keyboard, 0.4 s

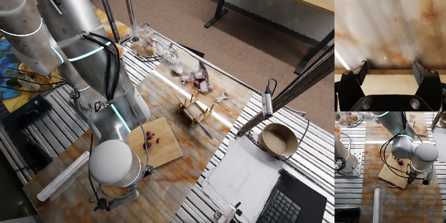R -124 782 63, 0 100 0, -92 0 -40, 76. Camera 790, 0 89 46, 100 0 0

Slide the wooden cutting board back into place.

> a6 w12 e1 x1
